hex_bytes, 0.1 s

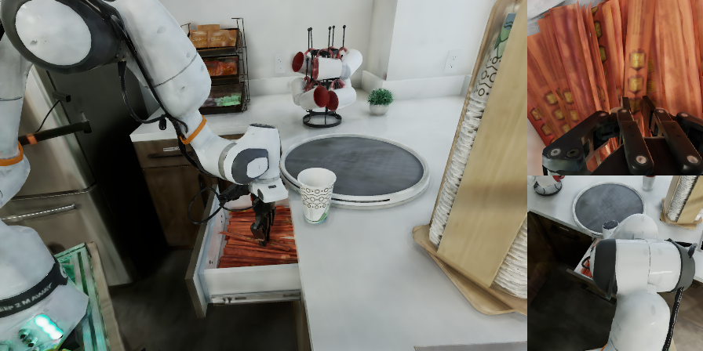R -40 574 607, -6 99 -14, 39 15 91, 20. Camera 459, -4 50 87, 100 7 0

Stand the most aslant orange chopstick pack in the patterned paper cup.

7EF8057E6800800800FE9
